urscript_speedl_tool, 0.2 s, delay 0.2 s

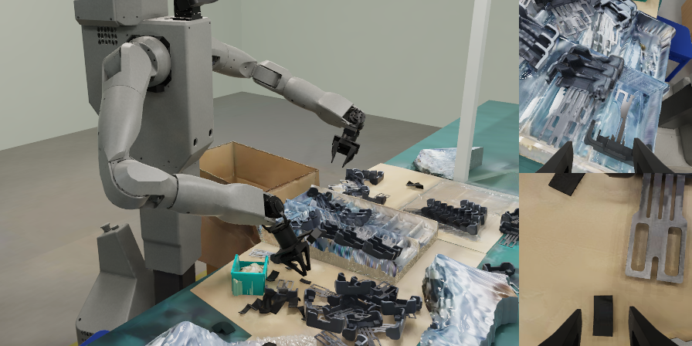R 135 864 1532, 51 84 -20, -47 8 -88, 32. L 292 706 2053, -41 56 -72, -91 -29 29, 41. Camera 909, 0 34 94, 100 0 0

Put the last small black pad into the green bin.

speedl(in_tool([-0.037, -0.004, 0.031, 0.00, -0.03, 0.01]), a=5) # right
rq_move(165) # right
speedl(in_tool([0.000, 0.000, 0.000, 0.00, 0.00, 0.00]), a=5) # left
rq_move(137) # left
